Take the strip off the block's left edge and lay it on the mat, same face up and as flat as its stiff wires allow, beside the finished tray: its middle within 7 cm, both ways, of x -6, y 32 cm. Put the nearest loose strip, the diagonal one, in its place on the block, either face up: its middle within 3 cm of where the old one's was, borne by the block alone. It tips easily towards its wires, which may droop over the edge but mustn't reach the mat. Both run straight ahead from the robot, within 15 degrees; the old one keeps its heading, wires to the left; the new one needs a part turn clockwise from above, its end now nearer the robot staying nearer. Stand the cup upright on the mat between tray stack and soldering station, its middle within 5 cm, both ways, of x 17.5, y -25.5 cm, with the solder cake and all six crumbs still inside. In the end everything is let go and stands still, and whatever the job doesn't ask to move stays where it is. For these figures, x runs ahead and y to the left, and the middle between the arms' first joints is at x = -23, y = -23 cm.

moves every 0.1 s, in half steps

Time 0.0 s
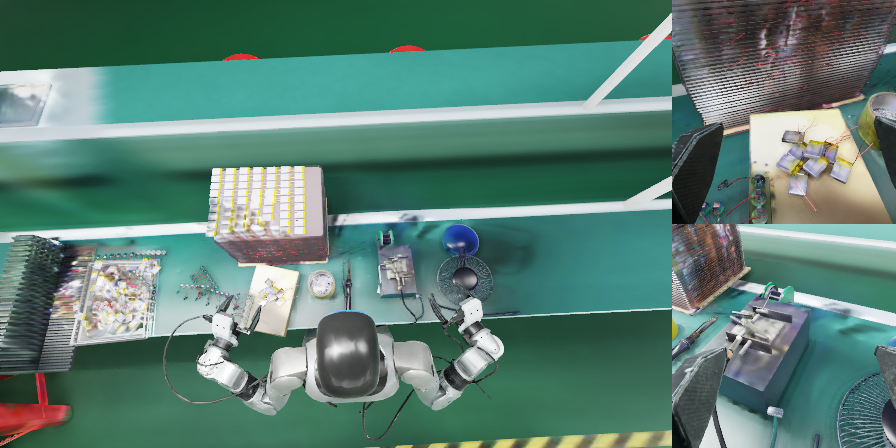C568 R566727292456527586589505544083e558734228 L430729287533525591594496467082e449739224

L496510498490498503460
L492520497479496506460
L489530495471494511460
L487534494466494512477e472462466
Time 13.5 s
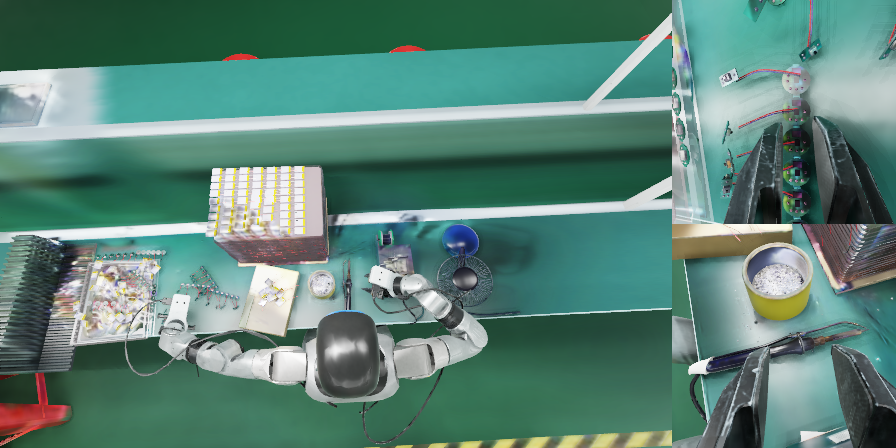C568 R514740299425562521528502596033e578716262 L365769285468580551591540494014e423717251

R499494508 L494492501
R499494508 L494494501
R501494506 L496494502
R502496504 L496496502
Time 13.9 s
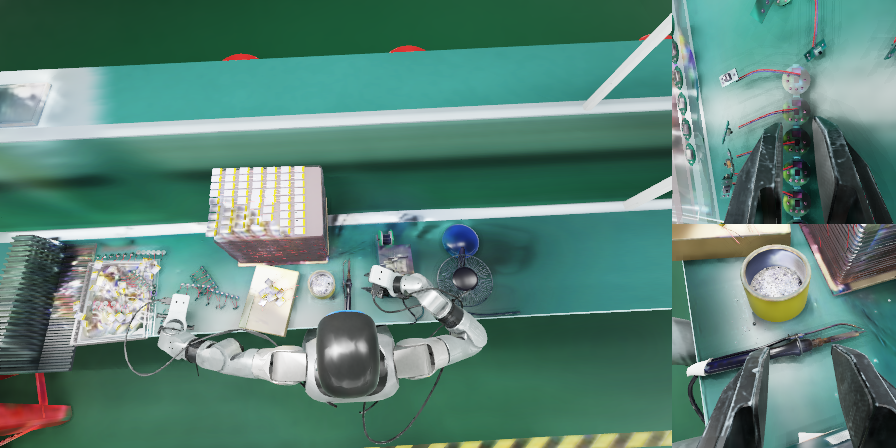C568 R514739300424562521528502596033e578716262 L365769285468580551591541494014e423716252

R500496504
R500498502
hold
hold
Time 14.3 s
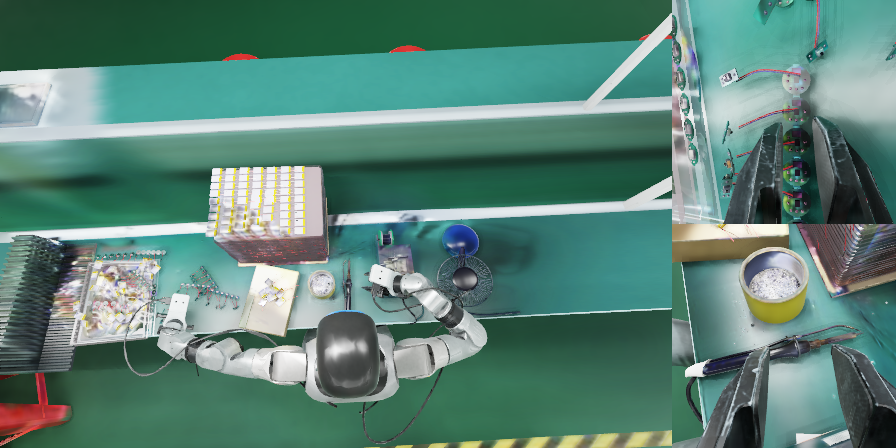C568 R514739300424562522528501596033e578716263 L364769285468580551591541493014e423716252

hold
L500500500500500500514
L500500500500500500512
L500500500500500500507
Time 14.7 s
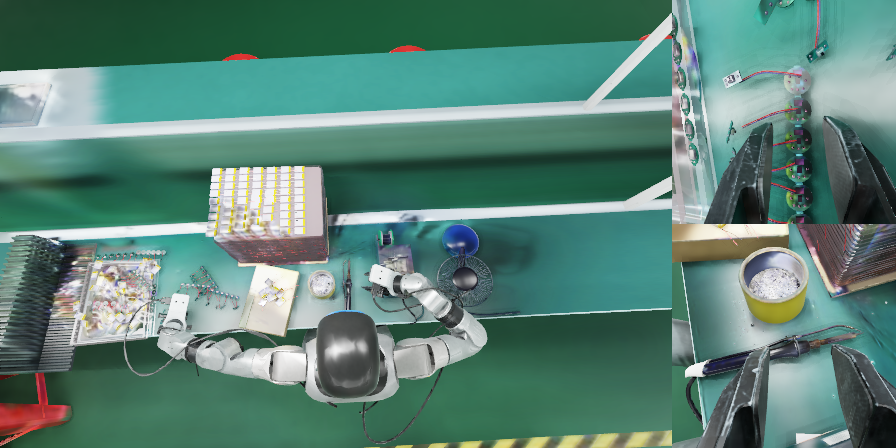C568 R514739300424562522528501596033e578716262 L364768285467580551591541493025e422716251

hold
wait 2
R498502500 L501492494500500498500
L505492495500498500500
R494502497 L511484493e501510428
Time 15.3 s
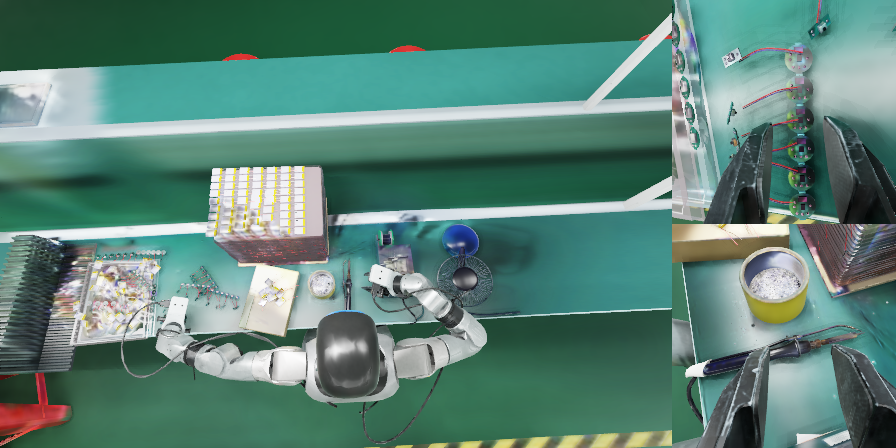C568 R513739300424562522528501596033e578716263 L364769281467582547591542492026e422716247

R490502497 L517470508508498499500
R488502497 L516460514512496497500
R488502497500498498500 L514464504510494497500
R484504496 L519468506511486495500
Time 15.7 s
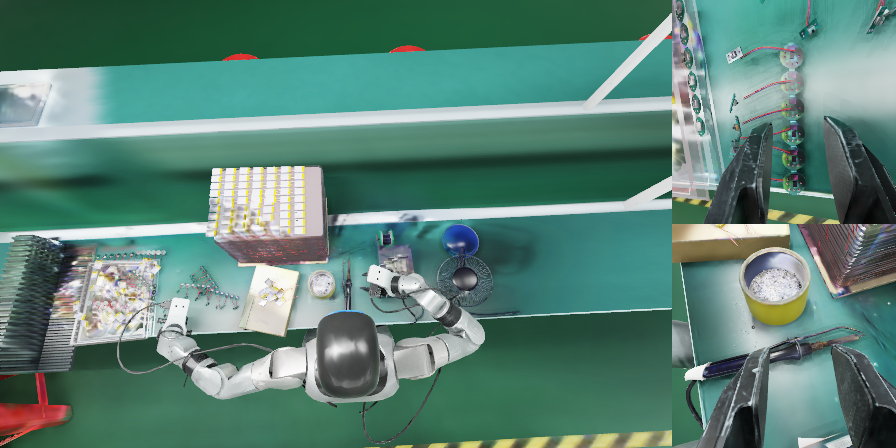C568 R512739300425562522529501596033e577717264 L367764280466581548591541494026e423716237

R481506494498496496500 L527474511511478493500
R479506491e493496523 L531480512511472491500
R485506492e498492516 L519484508509478493500
R481508492498498496500 L517488506509476493500
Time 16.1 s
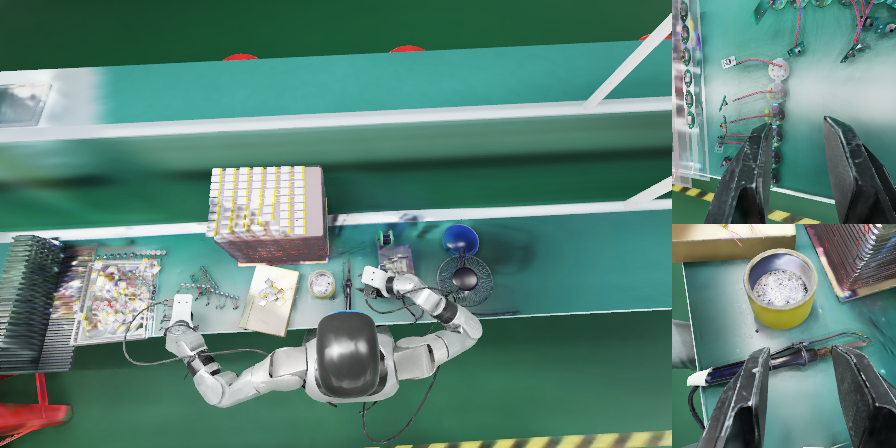C568 R509740299426564521527501596033e576717267 L372762282463581546592538507026e424716233

R473508493498496496500 L519492506509470491500
R473508491498496496500 L523494509509470491500
R473512489497496496500 L523494509509470491500
R471512490497496494500 L523496507507468491500
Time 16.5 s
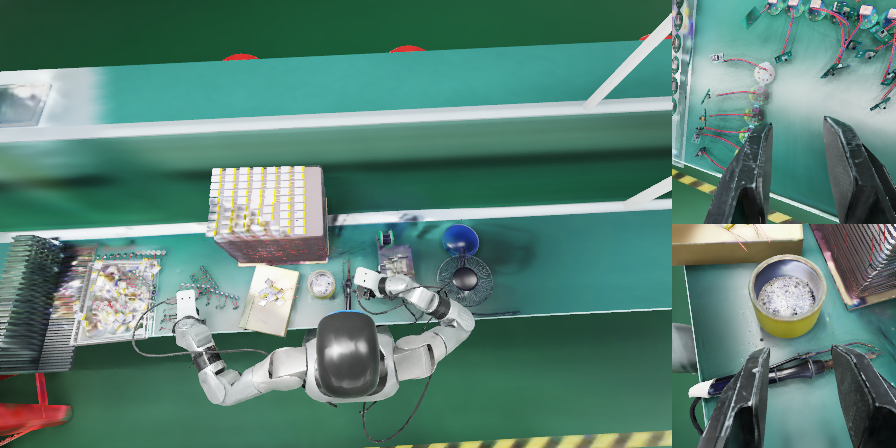C568 R504741298427565519526500597033e572719272 L376762285460581543592533523026e425719234

R469512490499496494500 L523496507507468491500
R471514490497498494500 L524496505507468491500
R473514493497498494500e476498529 L524498503507468491500
R471512492497496494500e478492532 L524498503505468491500
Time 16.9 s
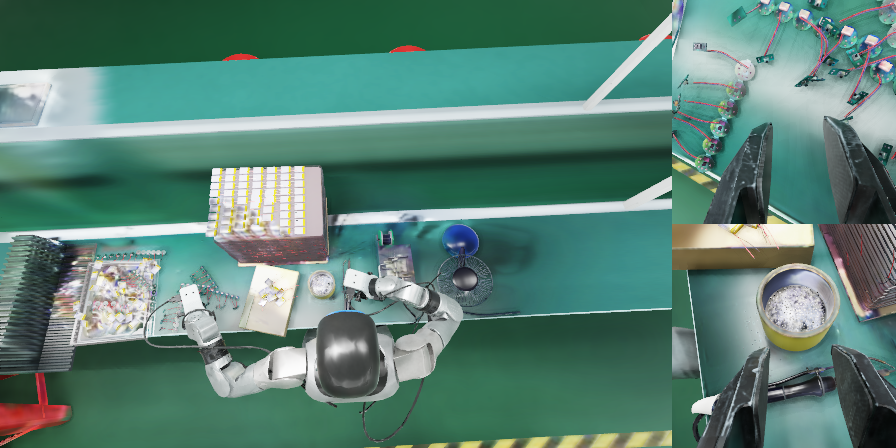C568 R498742298428567518524500597033e566721277 L382762287457581539587527541026e426724238

R471514490497496494500 L524498503505468493500
R467512490497496494500 L524498501505468493500
R471512490499496494500 L524498501505468491500
R473512493499496492500e475492527 L524498501505468491500
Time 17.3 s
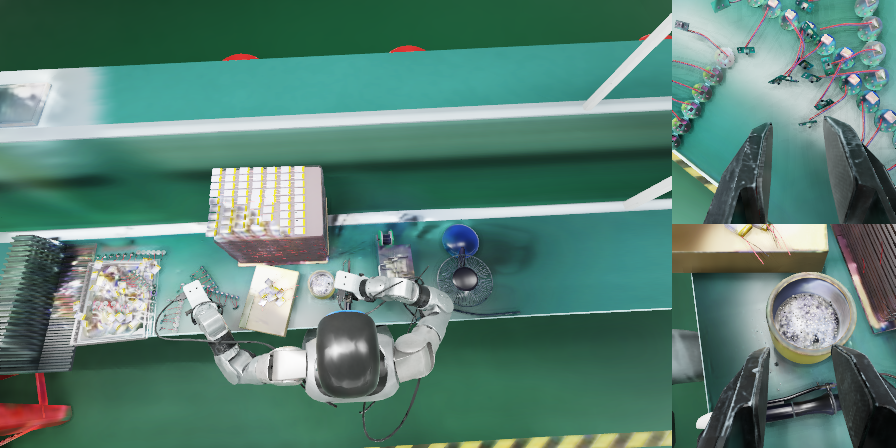C568 R493744296430570516522500598033e561721282 L386761289454582534580521557026e429729244

R471512492499496494500e477486527 L522500499503468492500
R467510490497496496500 L532502506505472489500
R467512490497498496500 L537504512508472487500
R469512492499496494500 L538502517510472485500
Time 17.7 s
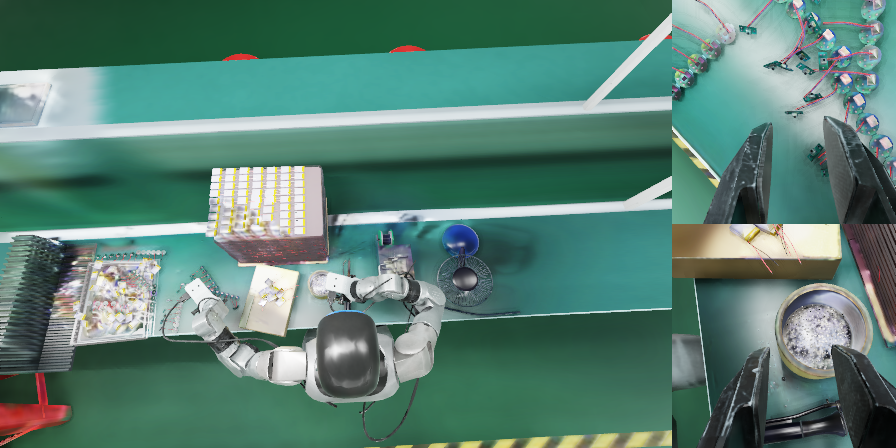C568 R487746295432572514520501598033e556720286 L390761290451583526568518571026e431731249

R472512495499496494500e475488521 L535502514510474487500
R474514497499498494500e482486518 L533502512510472487500
R474516495 L533502510507470489500
R476516495498498498500 L531500512507474489500
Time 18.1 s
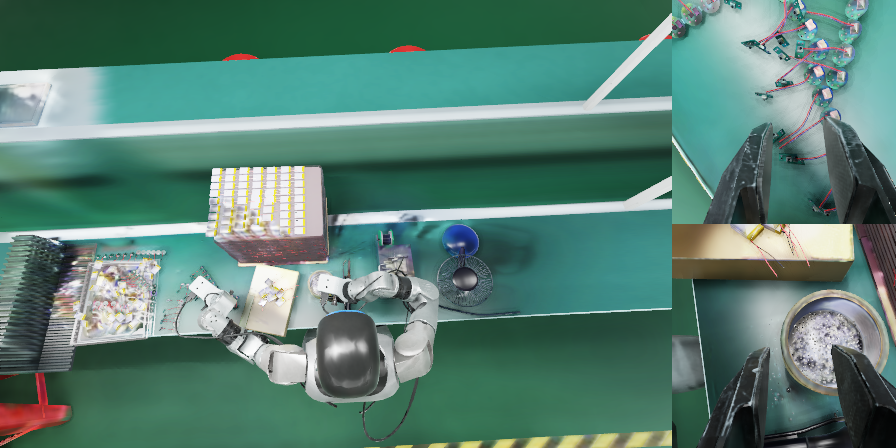C568 R483749294434574512519501598033e552719288 L396761293452585521555510583026e435735254

R480512498 L527500509505476491500e503506488
R484510502 L525502509507476493500e479492453
R486508502 L532502518507480491500
R486508500 L537500529511484489500
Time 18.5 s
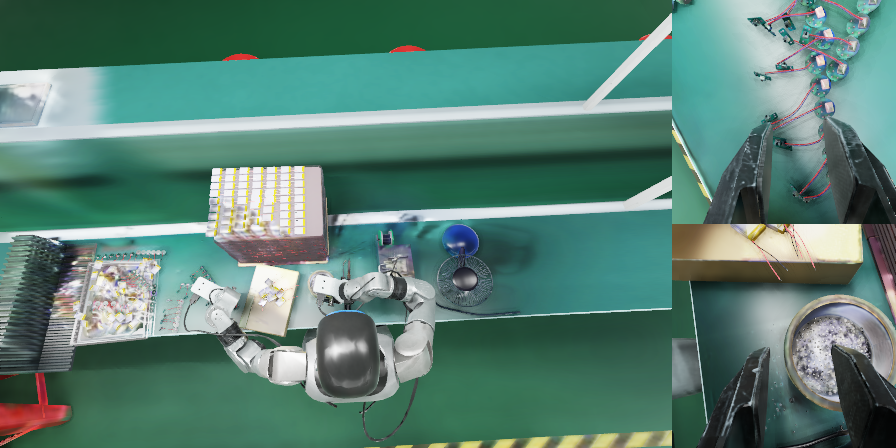C568 R481751294435575512519501598033e550720289 L399761293452586515542508590026e433733250

R488506501 L531504524509484489500
R490504501 L526510517507484491500
R492504501e497494506 L520510515507484493500
R492504499 L517506510507486493500
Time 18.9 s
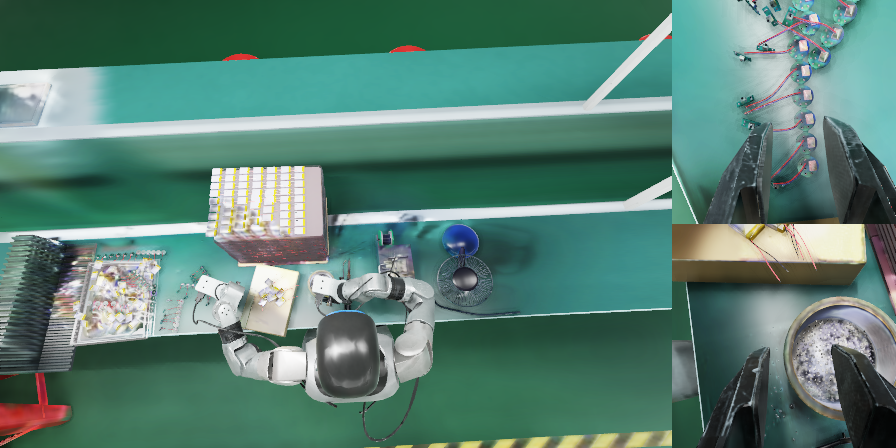C568 R480753295435575512519501598033e550721289 L402762296454588513535505594026e431731248

R492502499 L515504510507486495500
R494500501 L511502507505490495500
R494498501 L507506507504494497500
R494498501 L503508506
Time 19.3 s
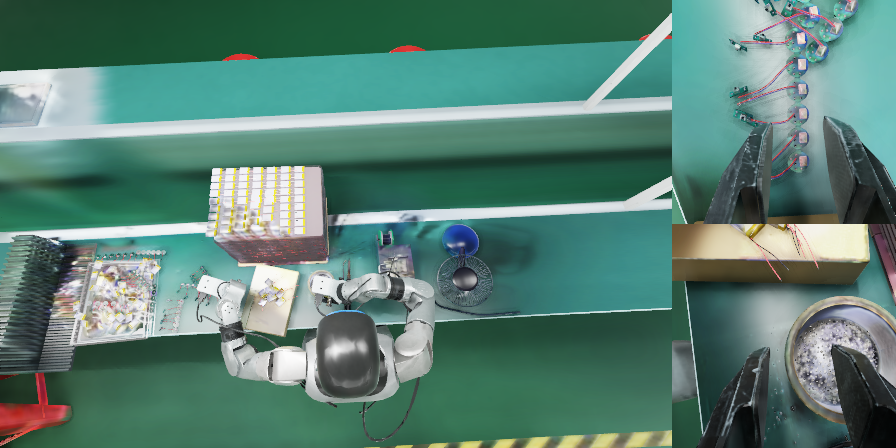C568 R480754294435575512519501598033e550720289 L403763296454588511529503596026e430730248

R492498501 L500510504
R492498501 L498510504
R494498501 L498510504e515516510
R492496499 L498510504502496498500e517518512
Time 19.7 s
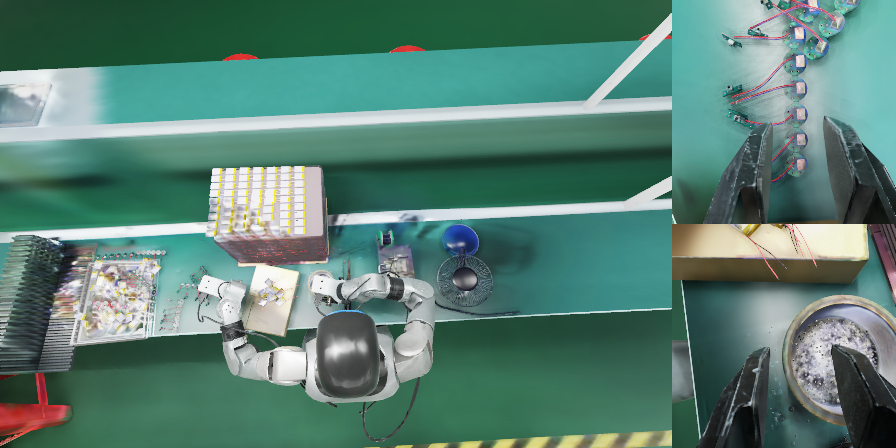C568 R480754295435575512519501598033e550721289 L404766297456589511529502596026e431731249

R492498499 L496508503
R492498499 L492504503
R492498501 L495508505
R492498499 L497508506
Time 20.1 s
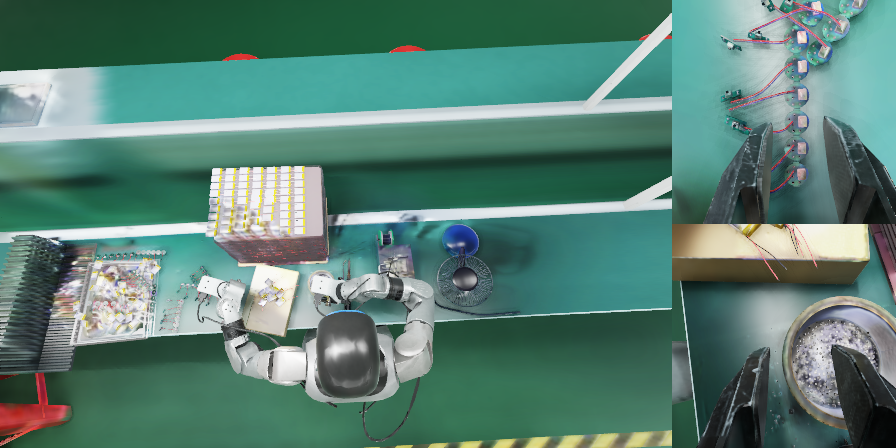C568 R479755295435575512519501598033e549721289 L402767297455589510527503596026e432732250

R494498499 L502506504
R494496499 L503502504e511510505
R494496499 L503500504e511510505
R496496500 L500498504
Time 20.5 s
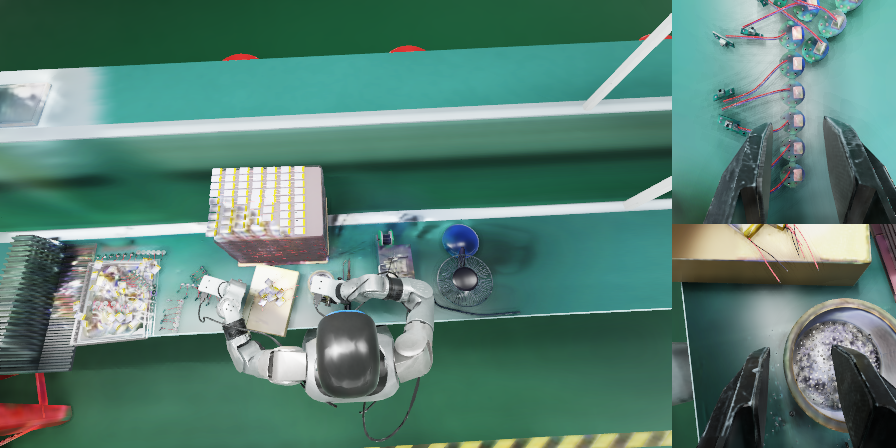C568 R479755295435575512519501598033e549721289 L403768298456589511527502596026e433733250

R496496500 L498496502
hold
hold
hold
